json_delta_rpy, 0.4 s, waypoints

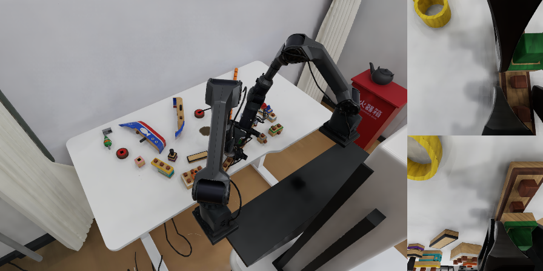R 231 -18 48, -19 48 -86, -93 -37 -1, 30. L 213 19 20, 19 -47 -86, -93 -37 0, 37. Camera -257 508 932, 53 -37 -77, -57 -82 0

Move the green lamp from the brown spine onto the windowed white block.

{"right": {"grip": 0.00}, "left": {"position": {"x": -7.1, "y": 16.6, "z": 31.0}, "rotation": {"roll": 0.0, "pitch": 0.0, "yaw": -0.2}, "grip": 0.29}}
